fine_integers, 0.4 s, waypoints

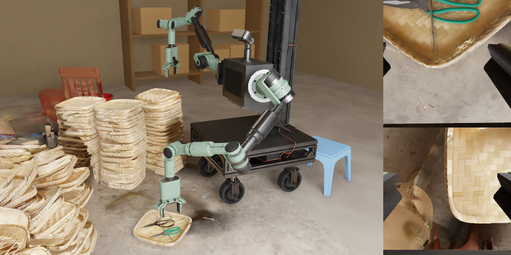R 250 -501 644, 0 -12 -99, 85 53 -6, 74. L 517 346 143, -1 -1 -100, -100 -9 1, 75. Camera 895 1678 1094, -32 -88 -34, -94 34 0
24999,-50056,64366,14923,26976,-1596,7410,51713,34556,14344,23092,-21084,94,7491

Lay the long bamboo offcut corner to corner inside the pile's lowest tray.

24847,-50138,64205,14905,27005,-1693,7535,49872,42129,20277,23132,-20975,91,7537
